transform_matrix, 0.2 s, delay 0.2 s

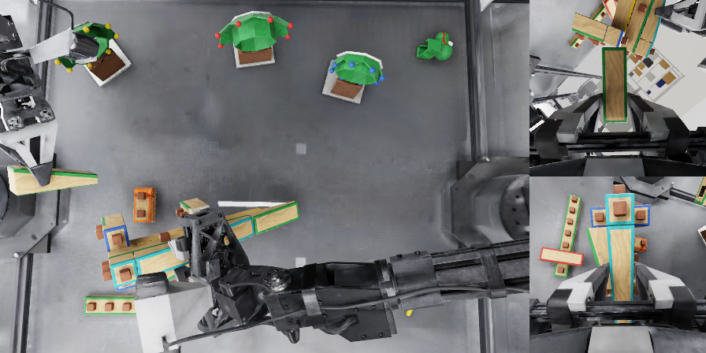R -74 108 181, 9 67 -74, 95 16 26, 31. L 34 269 248, -87 -18 -45, -20 -71 67, 31. Camera -7 -11 712, 9 -1 -100, 2 -100 1
right matrix: -0.287 0.954 0.091 -0.074 0.730 0.156 0.665 0.108 0.620 0.257 -0.741 0.181; gripper: 0.031
left matrix: 0.448 -0.198 -0.872 0.034 -0.675 -0.715 -0.184 0.269 -0.587 0.671 -0.454 0.248; gripper: 0.031

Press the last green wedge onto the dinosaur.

right matrix: -0.281 0.956 0.089 -0.074 0.726 0.150 0.671 0.108 0.628 0.253 -0.736 0.185; gripper: 0.000
left matrix: 0.470 -0.171 -0.866 0.056 -0.822 -0.443 -0.359 0.229 -0.322 0.880 -0.349 0.256; gripper: 0.000
